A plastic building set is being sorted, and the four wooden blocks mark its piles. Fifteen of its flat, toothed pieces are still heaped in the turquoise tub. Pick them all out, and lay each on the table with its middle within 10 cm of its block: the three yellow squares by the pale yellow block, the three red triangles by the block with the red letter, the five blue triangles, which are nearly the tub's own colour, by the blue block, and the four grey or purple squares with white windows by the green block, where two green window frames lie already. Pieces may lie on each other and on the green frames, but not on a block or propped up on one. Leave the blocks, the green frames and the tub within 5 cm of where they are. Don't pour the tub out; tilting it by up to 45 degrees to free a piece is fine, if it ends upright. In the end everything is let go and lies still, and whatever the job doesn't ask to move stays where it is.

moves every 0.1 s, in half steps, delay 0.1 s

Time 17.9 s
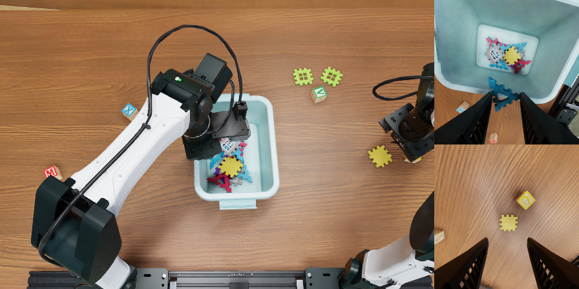C570 R600701324511599506551500414059 L490687317513599502522499402042

R443452507504470499500 L454500527500480506500
R409418512510450499500 L424500542498470510500
R366386522517426498500 L390518561495456515500
R348374526520412498500 L372536575495448518500
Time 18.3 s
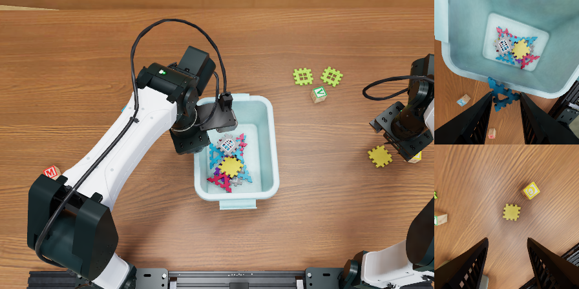C570 R588690324509599510568501427059 L479688323509599504535500407042

R338396522518406499500 L369574577492446521500
R337420520516404499500 L372604575491446522500
R337458514513404499500 L400620560492456518500
R334482512511404497500 L420630538490464515500
